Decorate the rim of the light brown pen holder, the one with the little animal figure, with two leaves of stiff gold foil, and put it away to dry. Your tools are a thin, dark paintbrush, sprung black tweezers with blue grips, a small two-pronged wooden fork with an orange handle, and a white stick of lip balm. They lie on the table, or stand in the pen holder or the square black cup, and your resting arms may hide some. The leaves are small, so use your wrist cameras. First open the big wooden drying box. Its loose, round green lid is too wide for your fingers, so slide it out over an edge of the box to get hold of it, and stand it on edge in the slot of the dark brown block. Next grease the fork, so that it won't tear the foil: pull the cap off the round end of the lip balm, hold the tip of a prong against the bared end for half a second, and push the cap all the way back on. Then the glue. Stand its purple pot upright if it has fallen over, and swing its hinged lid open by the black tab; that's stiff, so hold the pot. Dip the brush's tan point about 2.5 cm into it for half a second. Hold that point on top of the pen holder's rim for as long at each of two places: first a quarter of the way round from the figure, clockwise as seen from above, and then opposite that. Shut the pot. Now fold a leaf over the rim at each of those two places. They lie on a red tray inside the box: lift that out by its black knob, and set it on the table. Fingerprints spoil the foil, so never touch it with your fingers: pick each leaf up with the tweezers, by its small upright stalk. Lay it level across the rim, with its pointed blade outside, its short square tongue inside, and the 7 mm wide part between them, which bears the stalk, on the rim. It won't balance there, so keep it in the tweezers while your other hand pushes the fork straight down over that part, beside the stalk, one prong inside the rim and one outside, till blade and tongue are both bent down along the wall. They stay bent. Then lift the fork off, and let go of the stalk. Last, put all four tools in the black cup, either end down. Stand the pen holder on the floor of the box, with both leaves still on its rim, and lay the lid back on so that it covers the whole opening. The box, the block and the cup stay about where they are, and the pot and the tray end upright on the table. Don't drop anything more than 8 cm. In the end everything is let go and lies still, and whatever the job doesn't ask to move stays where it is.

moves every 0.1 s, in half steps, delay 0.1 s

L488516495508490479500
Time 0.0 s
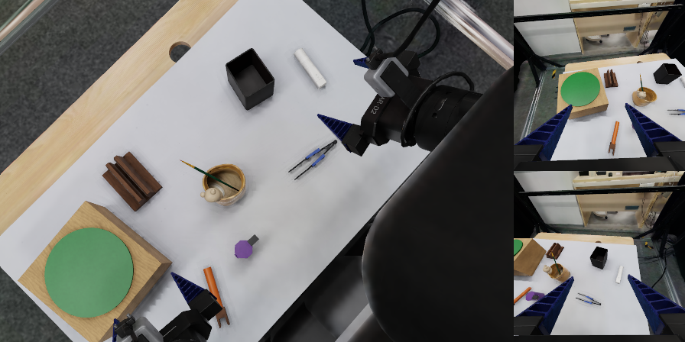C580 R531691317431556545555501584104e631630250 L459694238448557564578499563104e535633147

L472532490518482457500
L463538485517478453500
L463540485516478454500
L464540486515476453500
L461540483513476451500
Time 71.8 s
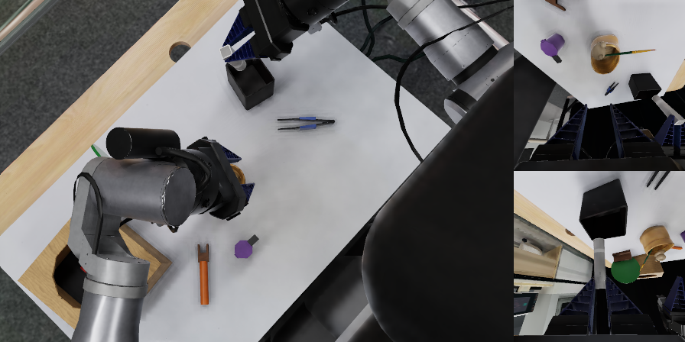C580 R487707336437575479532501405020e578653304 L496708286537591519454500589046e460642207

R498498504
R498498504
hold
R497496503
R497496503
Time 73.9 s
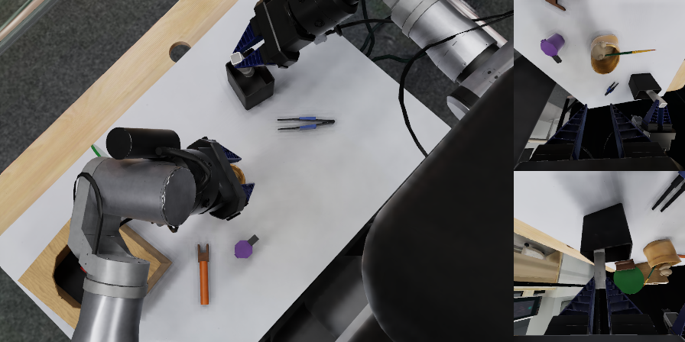C580 R491721338436574480530500405020e578652305 L496708286537591519454500589046e460642207

R504514499
R504510499
R504510499
R506514500
R504512502e505496509
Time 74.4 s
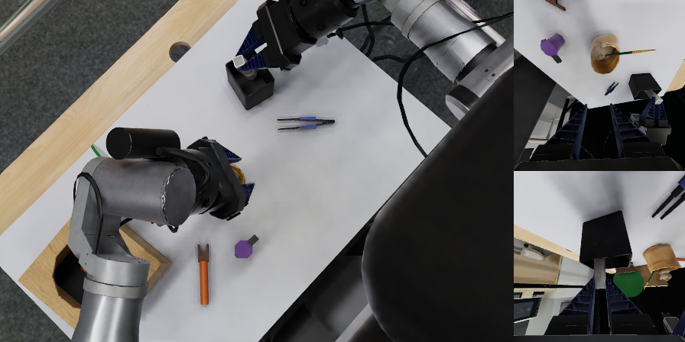C580 R492724338436574480530500405020e578652305 L496708286537591519454500589046e460642207

R503512500e506494510
R506512498
R505506496
R503502497
R502502496
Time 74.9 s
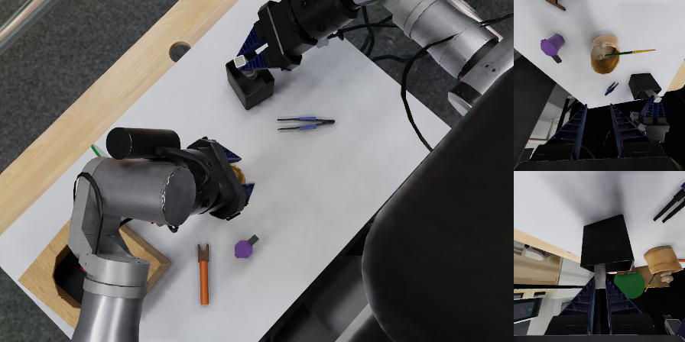C580 R492725339436574480530500404020e578651307 L496708286537591519454500589046e460642207

R502504496
R503504497
R503504497
R503504497
R503504497
R503504497
R503502497
R503502497
R502502496
R502502496
R503504497
R503504497
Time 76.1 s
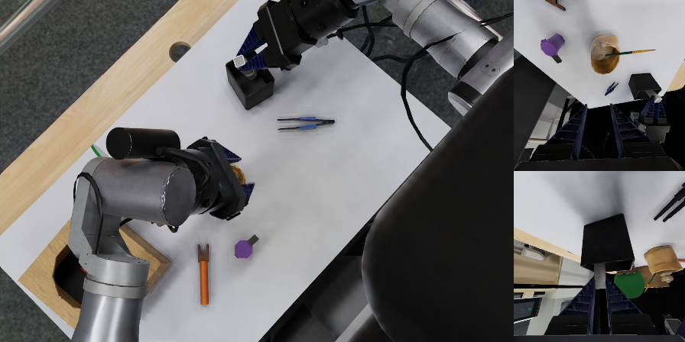C580 R492725339436574480530500405020e578651307 L496708286537591519454500589046e460642207

R503504497
R503502497
R503502497
hold
R503502497
R503502497
R503504497
R503504497
R503504497
R502502496
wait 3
R502502499499500498514 L498510486518518508508
R502502499500500500513 L498520470534536518508
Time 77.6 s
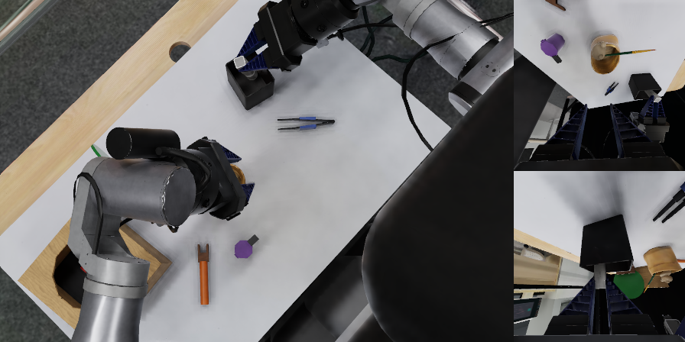C580 R492726338436574480530500405020e579652307 L496708286537591521457497590047e460642205

R500500500500500500511 L500526460535540522505
L502522463535542522500
R507480502 L502522463534542524500
R514458504 L501524462531538526500
R519450507 L504522462532538528500
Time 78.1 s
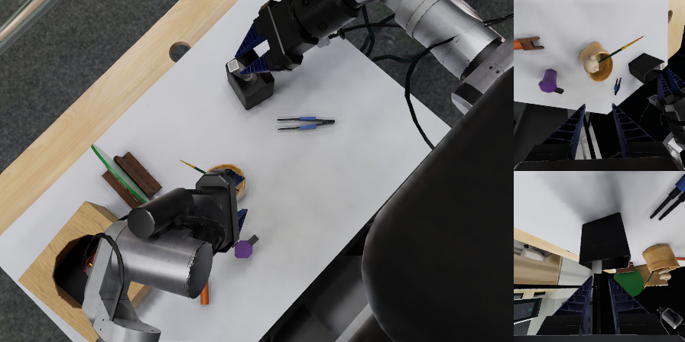C580 R493723338436574479530499404032e580652307 L495714277528588538497461592053e459642187

R519448510 L504522462532540531500
R511470509 L503524460530540532500
R504490507 L504524462529538530500e520494438
L503524460526536533500e524496439
L501522462527534534500
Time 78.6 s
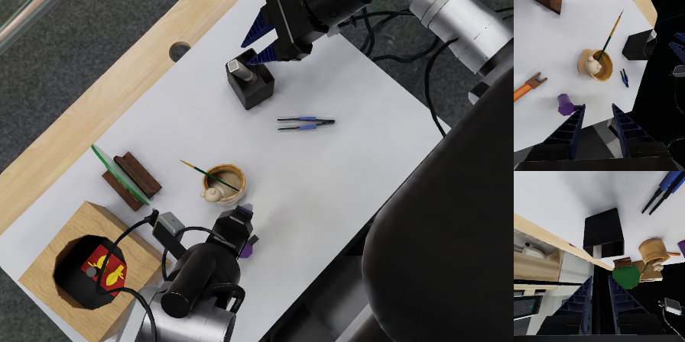C580 R496715339436574480530500405032e585651307 L495720268520581555543443570053e462640171

L503524460527536537500
L503526458526534539500
L503528458524532540500
L500528457523532541500
L499528459521530543500
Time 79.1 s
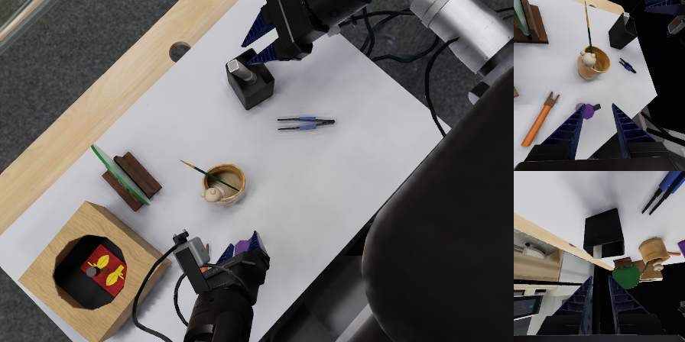C580 R496715339436574480530500405032e585651307 L495725260512572569578451538053e469639159

L497528460523528544500
L500530460520526544500
L497534457518524545500
L495548464517520541500
L494564463513514534500
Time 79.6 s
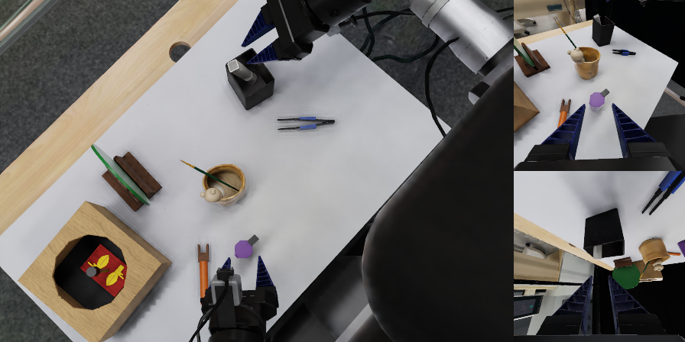C580 R496715339436574480530500405032e585651307 L495732251505557582599489502053e490642148

L493544474504504517500
L492520485
L494502500
hold
hold
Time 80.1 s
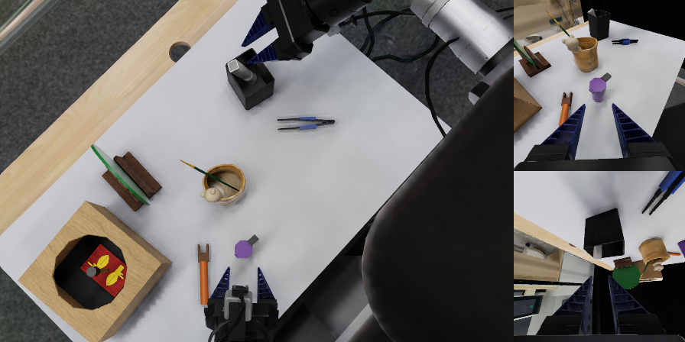C580 R496715339436574480530500405032e585651307 L494739247501555584600500498053e502646150

hold
L499508514
L500514527500502500500
L501518531
L499520530
L502520527
L501518526
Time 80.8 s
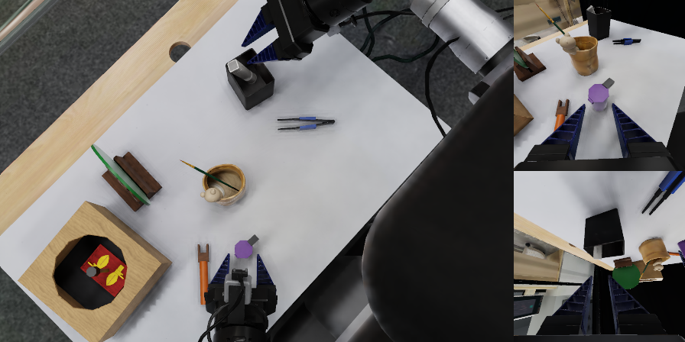C580 R496715339436574480530500405032e585651307 L494742253502555584600500498053e501649155

L502514517
L499508511
L500506503
hold
L500500500500502500460
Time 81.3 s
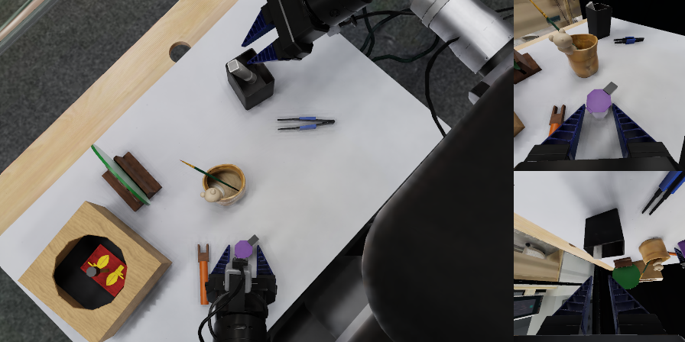C580 R496715339436574480530500405032e585651307 L494745258502555584600500498053e501652160

L500498500500502500460
L500500500500500500460
L501500502500500500470
L500500500500500500470
L500500497500500500470
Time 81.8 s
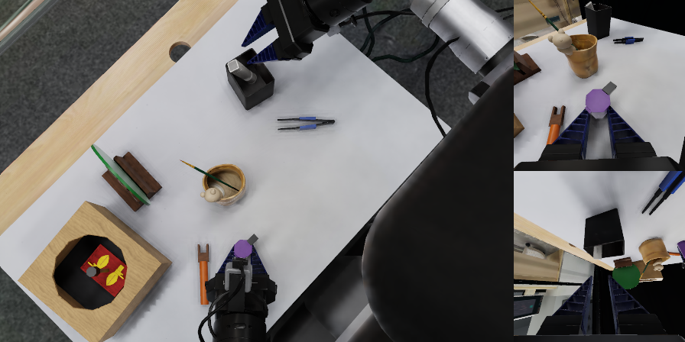C580 R496715339436574480530500405032e585651307 L494745258502555584600500497031e500651159

hold
hold
L500474500
L500450500
L504462502
L505486503
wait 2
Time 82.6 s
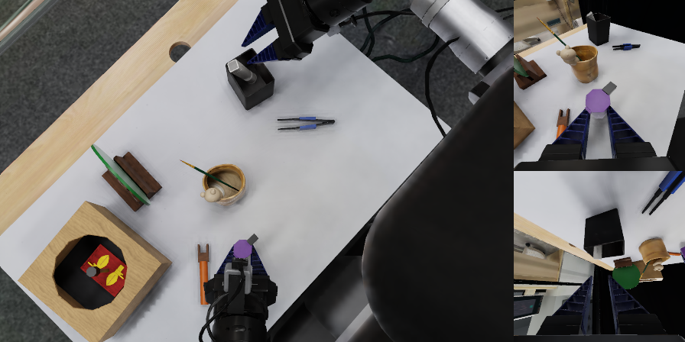C580 R496715339436574480530500405032e585651307 L494739258502555584600500497031e496648155

hold
R506506476515478502469 L521502487496520501490
R513510454529454506469 L540502476491540502490
R515516439532446509483 L543500473491550502490
R514514440530448511500 L548498476496550501490
R515514439530448511500 L547500475500550500490
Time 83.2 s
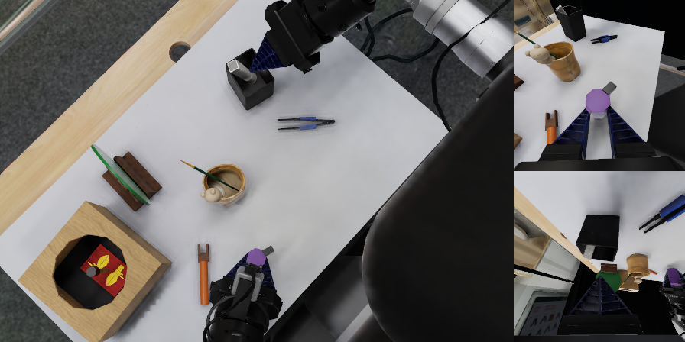C580 R499717331439575476557521421000e588652306 L502739253524559577595500470031e481645157

R514512440530446511500 L547502472502550499490
R515514439529448512500 L540504470506550498490
R514512440527448513500 L543502470509548495490
R515514439529446515500 L522520483506526498490
R513512438527446516500 L505534496502508499490
